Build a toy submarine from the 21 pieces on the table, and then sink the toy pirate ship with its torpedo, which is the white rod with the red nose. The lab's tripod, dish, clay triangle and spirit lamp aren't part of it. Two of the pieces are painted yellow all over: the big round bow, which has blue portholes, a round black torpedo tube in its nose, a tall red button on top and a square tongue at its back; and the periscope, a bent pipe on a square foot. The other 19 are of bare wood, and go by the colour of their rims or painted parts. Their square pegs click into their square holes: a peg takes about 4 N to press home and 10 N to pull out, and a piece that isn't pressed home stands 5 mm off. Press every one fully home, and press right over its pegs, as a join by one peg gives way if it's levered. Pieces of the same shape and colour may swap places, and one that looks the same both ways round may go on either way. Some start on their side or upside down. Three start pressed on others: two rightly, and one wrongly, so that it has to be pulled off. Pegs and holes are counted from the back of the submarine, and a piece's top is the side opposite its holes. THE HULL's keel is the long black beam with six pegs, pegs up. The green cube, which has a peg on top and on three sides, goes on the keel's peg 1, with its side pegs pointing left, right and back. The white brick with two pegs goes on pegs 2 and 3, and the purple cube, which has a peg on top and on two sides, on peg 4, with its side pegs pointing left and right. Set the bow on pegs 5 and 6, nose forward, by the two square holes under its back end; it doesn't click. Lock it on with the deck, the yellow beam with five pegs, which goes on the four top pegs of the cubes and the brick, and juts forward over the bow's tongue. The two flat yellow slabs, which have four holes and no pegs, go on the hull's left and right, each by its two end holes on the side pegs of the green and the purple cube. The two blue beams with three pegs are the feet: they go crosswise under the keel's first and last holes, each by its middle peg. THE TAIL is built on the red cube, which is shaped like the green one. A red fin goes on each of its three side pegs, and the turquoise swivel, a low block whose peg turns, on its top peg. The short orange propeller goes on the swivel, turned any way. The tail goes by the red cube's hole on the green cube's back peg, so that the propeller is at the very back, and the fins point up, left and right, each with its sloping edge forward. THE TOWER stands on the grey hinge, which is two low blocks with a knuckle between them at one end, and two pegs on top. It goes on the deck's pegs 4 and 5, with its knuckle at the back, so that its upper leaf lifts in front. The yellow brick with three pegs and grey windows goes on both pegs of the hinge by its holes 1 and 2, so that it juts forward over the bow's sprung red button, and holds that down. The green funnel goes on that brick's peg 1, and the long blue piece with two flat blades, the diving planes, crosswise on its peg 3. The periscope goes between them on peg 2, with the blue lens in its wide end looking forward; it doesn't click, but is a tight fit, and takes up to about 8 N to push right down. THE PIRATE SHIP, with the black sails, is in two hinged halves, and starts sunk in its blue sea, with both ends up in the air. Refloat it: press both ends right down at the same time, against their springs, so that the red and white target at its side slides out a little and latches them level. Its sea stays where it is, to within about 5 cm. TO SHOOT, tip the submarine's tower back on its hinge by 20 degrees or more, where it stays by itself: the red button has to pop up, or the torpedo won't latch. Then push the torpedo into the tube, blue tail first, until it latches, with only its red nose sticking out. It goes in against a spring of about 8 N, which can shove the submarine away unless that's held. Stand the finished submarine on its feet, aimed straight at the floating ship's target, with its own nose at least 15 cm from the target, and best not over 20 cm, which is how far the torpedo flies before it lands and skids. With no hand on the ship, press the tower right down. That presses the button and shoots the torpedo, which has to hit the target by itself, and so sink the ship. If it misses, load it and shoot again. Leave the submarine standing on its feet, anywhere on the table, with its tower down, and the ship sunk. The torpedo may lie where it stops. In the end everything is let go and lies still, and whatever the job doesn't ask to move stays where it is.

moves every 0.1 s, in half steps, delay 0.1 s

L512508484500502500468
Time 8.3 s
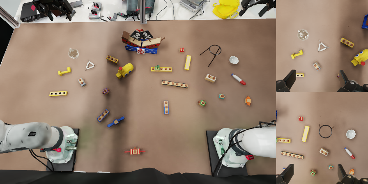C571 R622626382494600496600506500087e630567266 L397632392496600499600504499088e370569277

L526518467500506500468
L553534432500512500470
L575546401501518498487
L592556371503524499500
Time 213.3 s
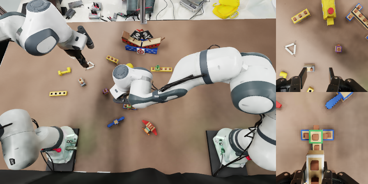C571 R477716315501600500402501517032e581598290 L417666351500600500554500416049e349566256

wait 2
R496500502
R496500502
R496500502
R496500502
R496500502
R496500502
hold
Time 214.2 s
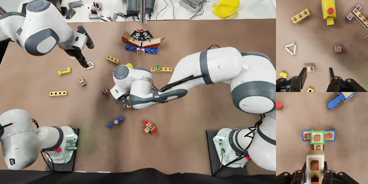C571 R477716315502600500401501517032e582598290 L417666351500600500554500416049e349566256

hold
hold
hold
R500502500e500500500
R500500500e500500500
R501500498e500500500
Re500500500
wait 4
R500510496
R500518493
R498522492
R496526491
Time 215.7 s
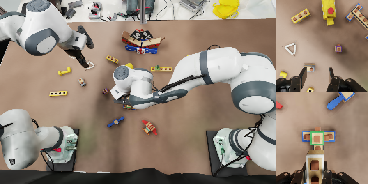C571 R477717314501600500401501517032e582598290 L417666351500600500554500416049e349566256

R496526495
R494526498
R491526499
R489524498
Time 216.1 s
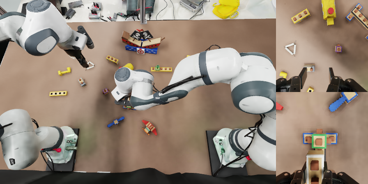C571 R478718313501600499401501517032e582598290 L417666351500600500554500416049e349566256

R488524497
R487524499
R488522500
R487522501
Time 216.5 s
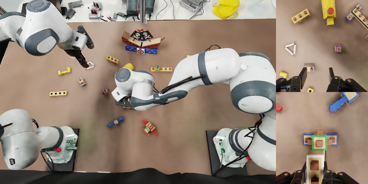C571 R478720312501600499401501517032e581599290 L417666351500600500554500416049e349566256

R489520502
R489520502
R489520502
R489520502
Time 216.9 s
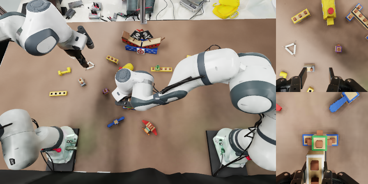C571 R478720312501600499401501517032e581599290 L417666351500600500554500416049e349566256

R488520504
R488520504
R488518504
R488514504
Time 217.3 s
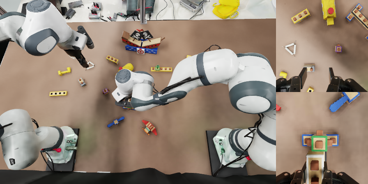C571 R478722312501600499402501517032e581599290 L417666351500600500554500416049e349566256

R487512506
R487510506
R490508505
R492506505
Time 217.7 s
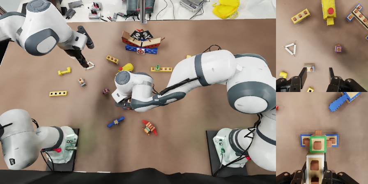C571 R477723312501600500401501517032e580600290 L417666351500600500554500416049e349566256

R497504505
R501502503
R503502502
hold
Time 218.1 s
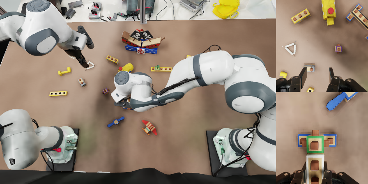C571 R476724312501600500402501517032e579602291 L417666351500600500554500416049e349566256

R504502500
R504504500
R504506500
R504510500
R504510498
R504512498
